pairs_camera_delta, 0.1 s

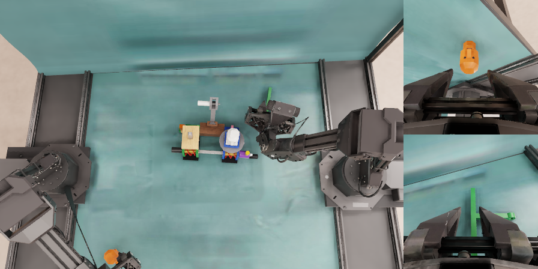R 222 -99 1043, 11 -71 69, 97 23 8, 29. L -253 367 895, -31 -10 94, -74 64 -18, 57. Camera 1039, -1 -28 -96

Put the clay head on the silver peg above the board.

R: position x=+0 y=+0 z=+0 grip=-1 | L: position x=-3 y=-3 z=+15 rotation rx=+1.0 ry=-0.5 rz=+0.1 grip=+1
